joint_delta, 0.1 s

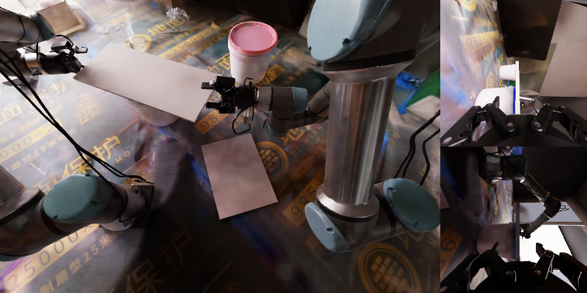R joints 106 -49 130 -251 -23 81, 340 107 196, 12 99 -7, 1 6 100, 88. L joints 119 -51 83 -40 -159 263, 509 537 196, 14 -99 -5, 1 -5 100, 87. Camera -64 32 651, 43 3 -90, 2 -100 -2

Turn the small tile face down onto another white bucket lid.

R506501496502494503499 L497496505497497498499
